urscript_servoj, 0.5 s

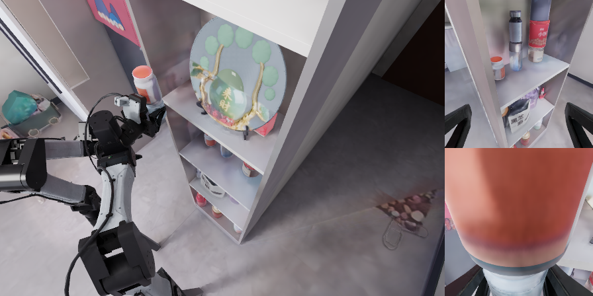R joints 61 103 84 13 47 6, 361 171 405, 97 23 -7, 23 -97 -2, 51. L joints 45 80 24 0 77 55, 274 260 185, 77 -60 -19, -61 -79 1, 98. Camera 138 -305 921, 40 35 -85, 66 -75 0
servoj([1.0638, 1.8014, 1.4695, 0.2196, 0.8269, 0.1006]) # right
rq_move(121) # right
servoj([0.7786, 1.3964, 0.4184, -0.0007, 1.3401, 0.9584]) # left
rq_move(0) # left

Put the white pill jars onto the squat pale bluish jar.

servoj([1.1008, 1.7851, 1.1995, 0.4160, 0.8584, 0.0992]) # right
rq_move(155) # right
